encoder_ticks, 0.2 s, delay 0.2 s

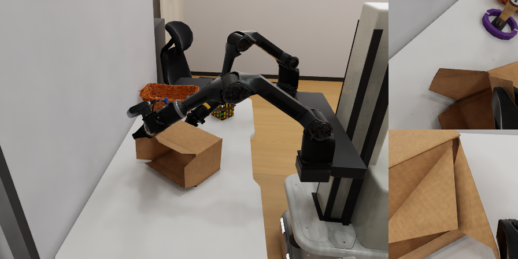R joints 27 147 -67 -15 -50 17, 453 -26 75, 68 57 -46, 52 -82 -25, 0. L joints 6 145 -112 -66 62 89, 546 178 176, 29 -77 -57, -82 -51 27, 3. Camera 276 1183 758, 9 -87 -49, -99 -11 0
2360,3715,1282,1881,1483,2238,0,2112,3701,779,1296,2748,3064,3

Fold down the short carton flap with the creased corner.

2476,3747,1248,2105,1548,2010,0,2109,3698,787,1290,2744,3069,0
